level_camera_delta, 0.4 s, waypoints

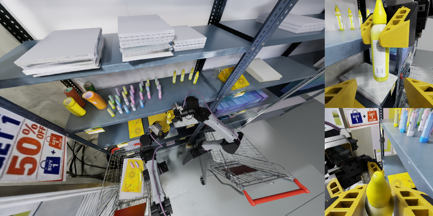R 38 566 348, -96 22 -18, -18 2 98, 27. L 12 618 313, 68 -5 73, 73 -1 -69, 62. Camera 970, 0 80 60, 100 0 0

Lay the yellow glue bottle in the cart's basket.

R500500500500500500493 L537495539499502501499
